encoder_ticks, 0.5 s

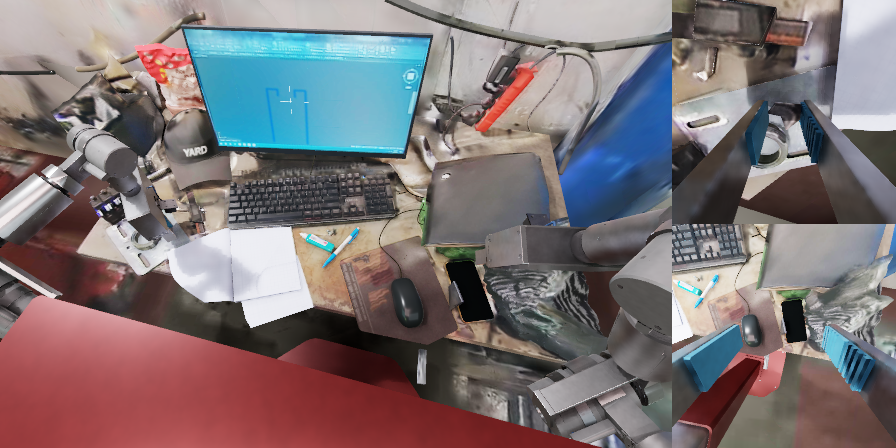R joints 140 -105 53 111 16 -140 -139, 332 -201 259, 34 8 -94, 21 -98 0, 74. L joints -98 -56 108 -98 -35 95 28, 336 505 41, 0 0 -100, -74 -67 0, 29. Torso joints 194. Base. Head 15 60. Camera 55 20 724, 50 11 -86, 24 -97 1
3642,848,2649,3312,2231,454,468,74,930,1408,3275,929,1653,3127,2370,29,194,0,0,2048,2218,2731

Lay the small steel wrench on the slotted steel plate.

3642,848,2649,3312,2231,454,468,74,939,1394,3284,969,1670,3085,2384,21,194,0,0,2048,2217,2730
